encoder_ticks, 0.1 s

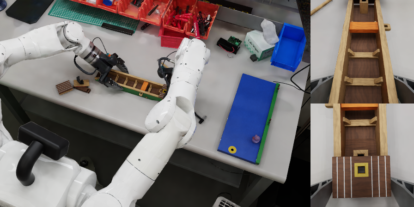R joints 21 -80 -56 -43 68 2 74, 561 -105 37, -4 25 -97, 99 15 -1, 68. L joints -7 -45 27 -70 -65 6 -55, 530 100 22, 10 -70 -71, -99 -15 0, 66. Camera -101 -397 1181, 45 24 -86, 48 -88 0
2282,1139,1408,1563,2826,2072,2888,68,1963,1535,2350,1256,1312,2114,1418,66

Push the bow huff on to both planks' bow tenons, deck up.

2284,1140,1408,1557,2826,2075,2885,26,1963,1535,2350,1256,1312,2114,1418,25
